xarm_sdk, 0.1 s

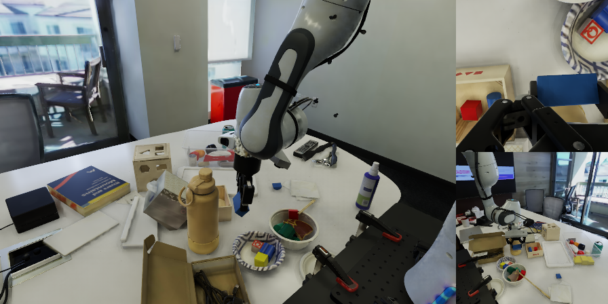R 484 59 141, 3 5 -100, -83 56 0, 62. Camera 31 519 634, 67 -59 -46, -65 -76 3
arm.set_servo_cartesian([483.7, 59.4, 140.6, 179.7, 3.2, -124.3])
arm.set_gripper_position(594)

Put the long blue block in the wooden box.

arm.set_servo_cartesian([527.2, 46.2, 158.7, 171.8, -7.6, -119.1])
arm.set_gripper_position(203)
